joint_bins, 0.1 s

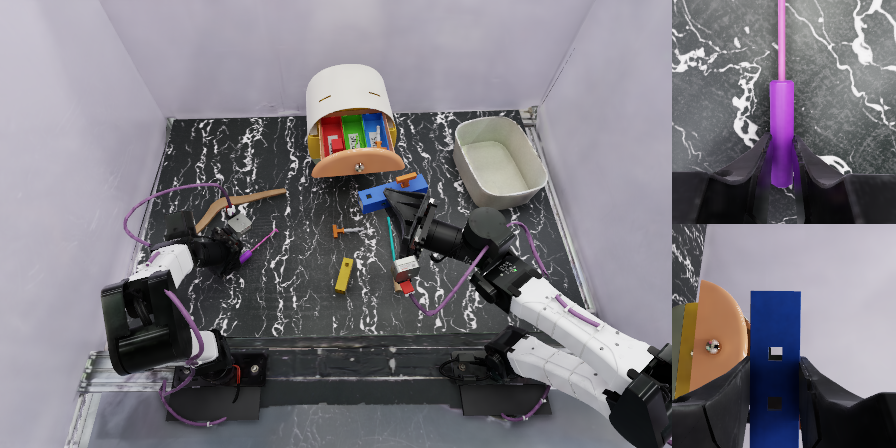R joints 36 50 32 18 -29 -89, 244 -56 305, 41 91 -1, 0 1 100, 32. L joints 15 78 32 -22 35 53, 258 299 24, 45 -47 -76, -71 -70 2, 16. Camera -178 25 951, 50 2 -86, 0 -100 -3

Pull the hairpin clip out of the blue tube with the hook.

126 129 127 130 124 128 0 127 123 134 117 128 127 86
